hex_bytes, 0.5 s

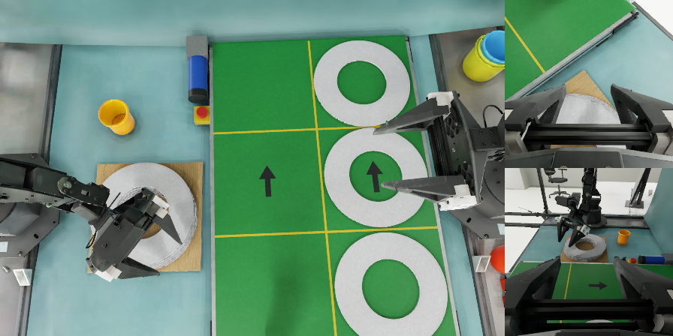R 173 496 159, -99 12 -6, -6 -2 100, 67. L -163 692 45, 59 70 -40, -58 3 -81, 58. Camera 769, -1 96 28, 100 1 0

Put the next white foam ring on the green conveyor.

8008008008008008000006158DF67980A7F87FA200
